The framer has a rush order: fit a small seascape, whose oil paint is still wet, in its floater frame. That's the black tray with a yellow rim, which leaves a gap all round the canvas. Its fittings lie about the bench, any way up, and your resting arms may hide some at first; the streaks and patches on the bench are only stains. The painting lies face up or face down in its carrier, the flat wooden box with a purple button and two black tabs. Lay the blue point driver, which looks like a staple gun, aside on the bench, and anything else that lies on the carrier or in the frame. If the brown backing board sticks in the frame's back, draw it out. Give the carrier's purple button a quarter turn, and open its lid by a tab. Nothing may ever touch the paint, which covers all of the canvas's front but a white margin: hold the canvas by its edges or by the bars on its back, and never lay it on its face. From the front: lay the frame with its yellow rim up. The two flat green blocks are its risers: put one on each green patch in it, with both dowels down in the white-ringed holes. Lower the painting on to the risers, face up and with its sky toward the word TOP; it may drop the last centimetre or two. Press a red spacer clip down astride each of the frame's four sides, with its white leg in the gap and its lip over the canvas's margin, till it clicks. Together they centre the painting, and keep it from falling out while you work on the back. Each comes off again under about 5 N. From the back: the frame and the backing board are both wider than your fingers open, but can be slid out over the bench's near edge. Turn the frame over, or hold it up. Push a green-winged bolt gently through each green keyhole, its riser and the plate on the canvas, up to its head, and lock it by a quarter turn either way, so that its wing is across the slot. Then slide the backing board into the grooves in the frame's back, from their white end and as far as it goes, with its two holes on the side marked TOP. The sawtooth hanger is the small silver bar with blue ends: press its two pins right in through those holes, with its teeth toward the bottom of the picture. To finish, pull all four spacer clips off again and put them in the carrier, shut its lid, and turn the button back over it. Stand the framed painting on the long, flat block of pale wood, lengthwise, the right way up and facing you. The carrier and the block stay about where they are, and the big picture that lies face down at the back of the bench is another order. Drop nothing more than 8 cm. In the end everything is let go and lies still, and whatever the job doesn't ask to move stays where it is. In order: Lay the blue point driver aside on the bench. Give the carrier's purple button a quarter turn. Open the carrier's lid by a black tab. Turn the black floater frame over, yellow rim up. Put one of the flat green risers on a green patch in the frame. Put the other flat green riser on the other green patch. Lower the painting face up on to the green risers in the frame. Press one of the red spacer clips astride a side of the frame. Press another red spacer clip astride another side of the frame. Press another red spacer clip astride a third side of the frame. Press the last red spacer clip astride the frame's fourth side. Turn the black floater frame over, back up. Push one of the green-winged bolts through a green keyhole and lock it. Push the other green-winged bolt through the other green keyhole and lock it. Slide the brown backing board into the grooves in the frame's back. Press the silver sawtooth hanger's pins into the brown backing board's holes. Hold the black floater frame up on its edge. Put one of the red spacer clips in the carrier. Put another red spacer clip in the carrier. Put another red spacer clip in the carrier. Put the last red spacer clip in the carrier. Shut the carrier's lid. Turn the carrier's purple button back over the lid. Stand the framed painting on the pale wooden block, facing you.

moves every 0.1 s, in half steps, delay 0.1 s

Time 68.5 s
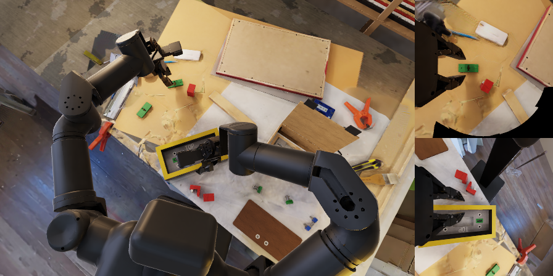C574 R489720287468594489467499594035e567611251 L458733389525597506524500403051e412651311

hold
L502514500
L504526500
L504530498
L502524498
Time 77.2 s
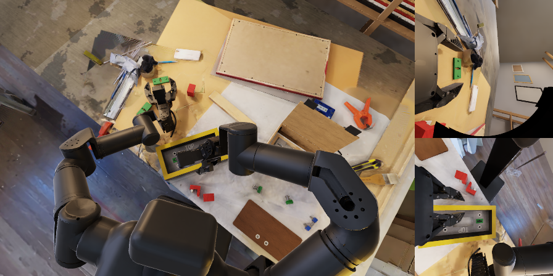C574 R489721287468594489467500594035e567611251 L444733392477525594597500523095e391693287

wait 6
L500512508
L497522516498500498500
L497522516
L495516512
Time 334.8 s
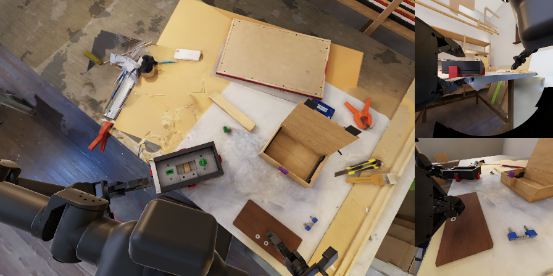C574 R559735223461571559539571441000e570619140 L445732273597500524500600500065e351651261

L500454500500500500483
L500430500500500500487
L500416500500500500495
L502446500
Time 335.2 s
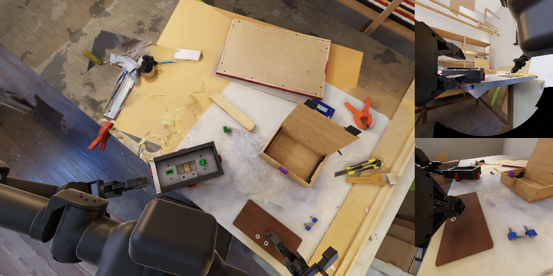C574 R559735223461571559539571441000e570619140 L444722273597501524499600499050e351643259

L502484500
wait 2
L500500502502500500500e500500500
L493506510506502506500e502494502
L487514519509504513500e504484506
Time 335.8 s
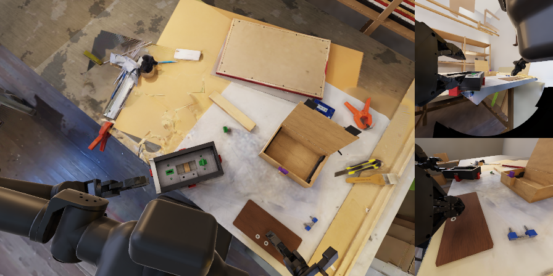C574 R559735223461571559539571441000e570619140 L444718273597502523498600501049e351636259

L478522529513504519500e508476508
L472526536515506525500e509468513
L467528544518508531500e513460517
L465528552522512533500e519456523
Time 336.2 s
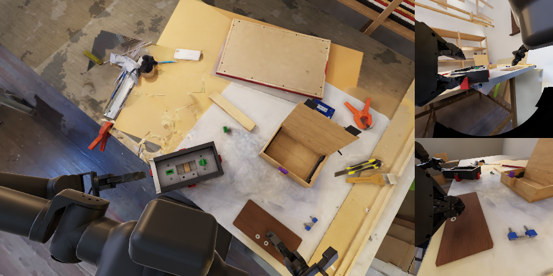C574 R559735223461571559539571441000e570619140 L439723281596517520480597512049e353631261

L464526560524514536500e524456530
L466524570526516538500e530454536
L473520575528520538500e536454542
L485516579530522536500e541458547
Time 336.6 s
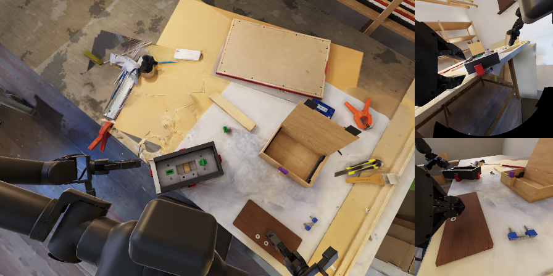C574 R559735223461571559539571441000e570619140 L432728295591539515458584533049e359621268

L499512582530524534500e547462553
L515508581530526532500e555466557
L535504576528528528500e559474560
L554504569527528522500e561482560
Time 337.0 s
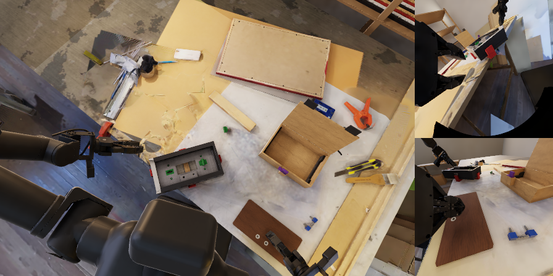C574 R559735223461571559539571441000e570619140 L433730310583555511449566555049e368615277

L572504560527528518500e563490560
L585506547523528513500e565498558
L596504536522528507500e563504554
L599504524518526503500e557510548
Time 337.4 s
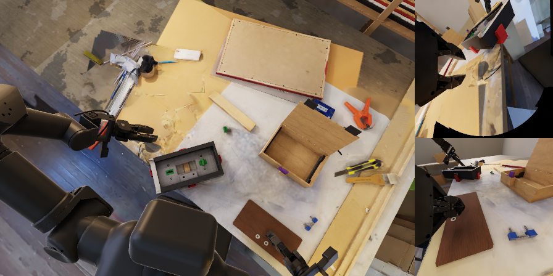C574 R559735223461571559539571441000e570619140 L451731323577564506456545578049e382613290

L595504512514522501500e554512541
L588502503512520501500e546512533
L576502497510516499500e538512526
L558500497506510496500e529510520
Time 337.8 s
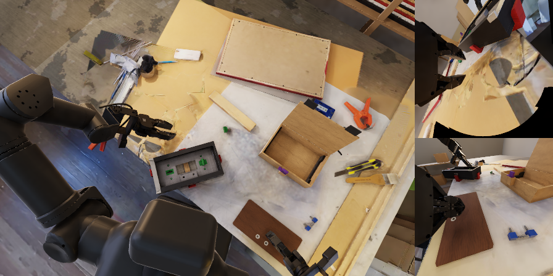C574 R559735223461571559539571441000e570619140 L469731325577564502468537587049e391614297

L532502496502506498500e515508511
L512502499e506502504
hold
hold
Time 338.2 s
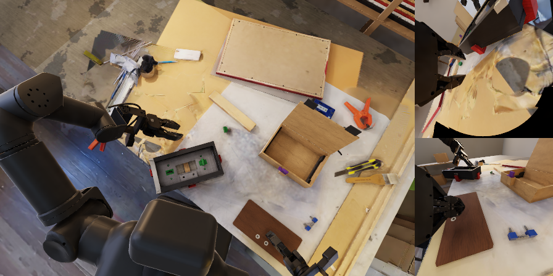C574 R559735223461571559539571441000e570619140 L473731325578563500470537588049e394616299

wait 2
L508502504502502502500e508498502
L529506516508506508500e525496510
L559508524515510517500e547494515
L589506527519514519500e565494520
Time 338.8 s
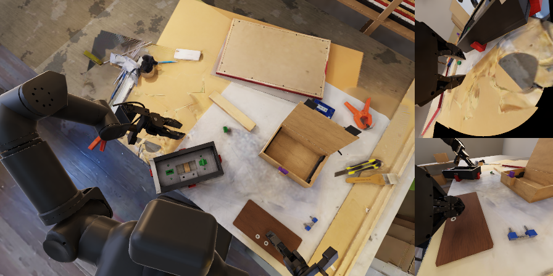C574 R559735223461571559539571441000e570619140 L476733327574567501471531590049e398615300

L613502523523516519500e577498521
L627496514525518518500e585502519
L634488500523518513500e583504515
L625486491521514511500e576506511
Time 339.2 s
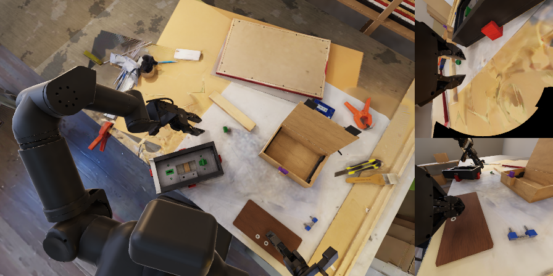C574 R559735223461571559539571441000e570619140 L502733332563578507479508597049e414615304

L601486482516512507500e558508505
L565488482510508503500e536506502
L527496492e514502501
L504500498
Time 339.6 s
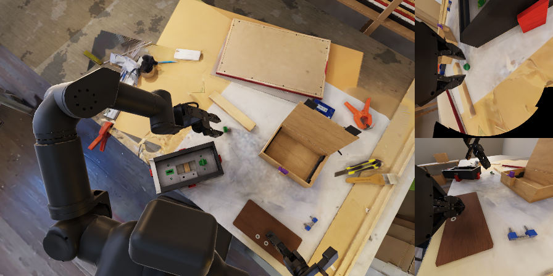C574 R559735223461571559539571441000e570619140 L516731329561579510484499599049e424616305

hold
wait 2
L510510501
L520518501498500504500
L518516497
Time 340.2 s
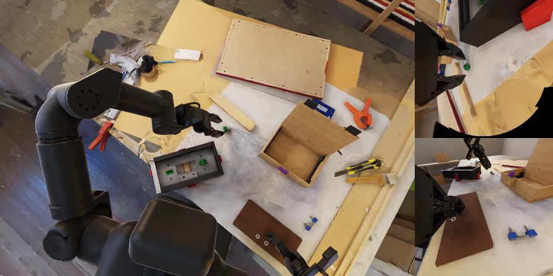C574 R559735223461571559539571441000e570619140 L518733330559580510484500599049e425617306

L512514499
L508518500e497526510
L508518500e495526510
L508514500
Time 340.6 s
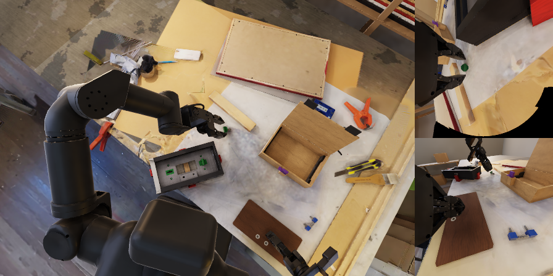C574 R559735223461571559539571441000e570619140 L520736330559580510484500599049e428620307

L506510500
L506510500
L506510500
L504510500e494518506
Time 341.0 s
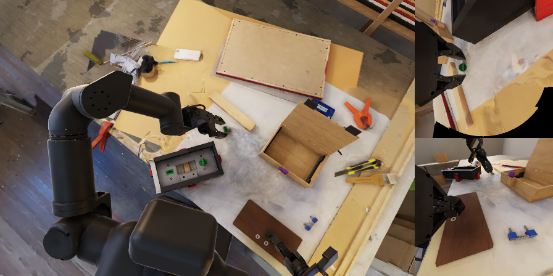C574 R559735223461571559539571441000e570619140 L521738330559580510484500599049e428623308

L504508500e490518505
L502502500500500500460
L502500500500500500460
L500498500500500500462
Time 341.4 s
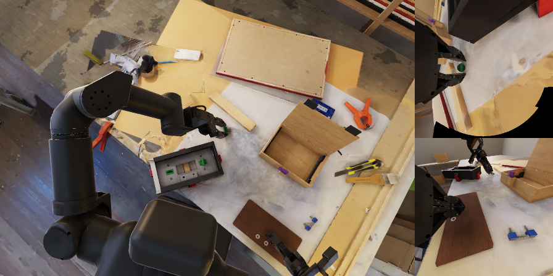C574 R559735223461571559539571441000e570619140 L521739330559580509484500599033e428625308

L500498500500500500474
L500500500500500500474
L500498500500500500474
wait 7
L500468500
L498436500
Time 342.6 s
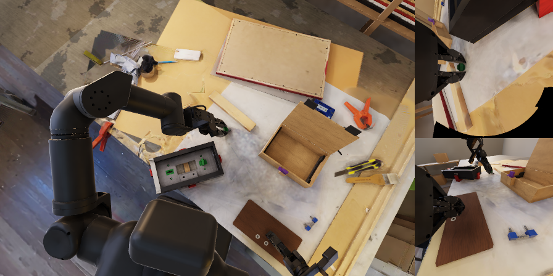C574 R559735223461571559539571441000e570619140 L521738329558581509484501599027e426622307

L484412495494488504490
L463406484485476509490
L457404479483474511490
L455408479483474513490
